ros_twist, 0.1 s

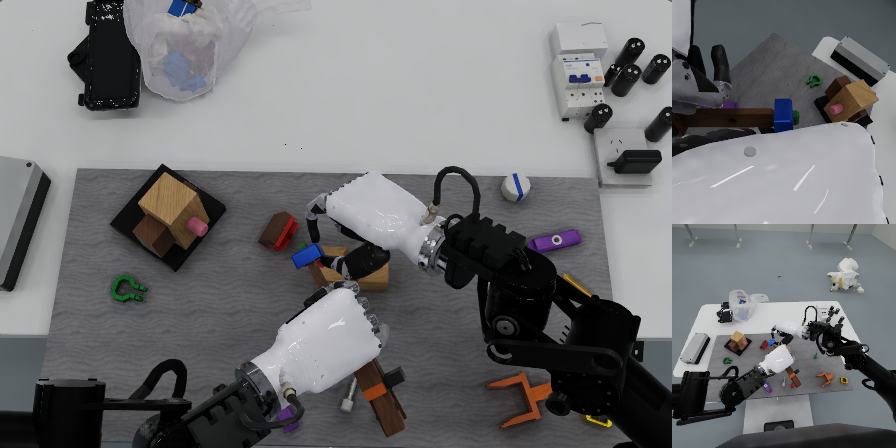R 406 29 232, -27 75 -60, 85 48 23, 16, tips -55 116 184, -63 160 203, -63 120 151, -83 124 141, -103 129 132. L 310 -10 208, 19 -24 -95, 41 -86 30, 25, tips 36 114 188, 39 176 198, 43 127 147, 64 131 139, 85 135 132. Camera 150 3 977, 36 1 -93, 2 -100 0

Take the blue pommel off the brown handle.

right_twist: {linear: {x: 0.042, y: 0.027, z: 0.014}, angular: {x: 0.00, y: 0.00, z: 0.00}}
right_gripper: {position: 0.000}
right_thumb: {thumb_x: 0.000, thumb_y: 0.000, thumb_z: 0.000}
right_index: {index_x: 0.000, index_y: 0.000, index_z: 0.000}
right_middle: {middle_x: 0.000, middle_y: 0.000, middle_z: 0.000}
right_ring: {ring_x: 0.000, ring_y: 0.000, ring_z: 0.000}
right_little: {little_x: 0.000, little_y: 0.000, little_z: 0.000}
left_twist: {linear: {x: 0.000, y: 0.000, z: 0.000}, angular: {x: 0.00, y: 0.00, z: 0.00}}
left_gripper: {position: 0.000}
left_thumb: {thumb_x: 0.000, thumb_y: 0.000, thumb_z: 0.000}
left_index: {index_x: 0.000, index_y: 0.000, index_z: 0.000}
left_middle: {middle_x: 0.000, middle_y: 0.000, middle_z: 0.000}
left_ring: {ring_x: 0.000, ring_y: 0.000, ring_z: 0.000}
left_little: {little_x: 0.000, little_y: 0.000, little_z: 0.000}
